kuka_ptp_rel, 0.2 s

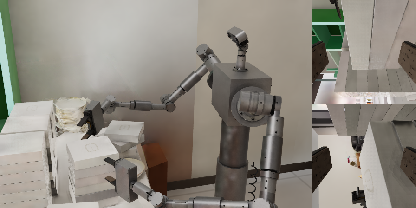R joints 141 -98 -78 -54 75 56 22, 763 -23 290, 44 87 -24, -11 -21 -97, 78. L joints 78 77 -64 -83 17 -25 39, 634 240 234, 61 -79 -1, -1 0 -100, 78. Torso joints 227. Base. Camera 559 1538 990, -9 -94 -34, -100 9 0

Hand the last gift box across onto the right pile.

R: PTP_REL {A1 0.00, A2 -0.76, A3 -0.42, A4 0.03, A5 -0.38, A6 -0.95, A7 0.11}
R: GRIP(62.7)
L: PTP_REL {A1 -0.49, A2 0.00, A3 0.03, A4 -0.03, A5 0.00, A6 0.25, A7 0.00}
L: GRIP(69.9)
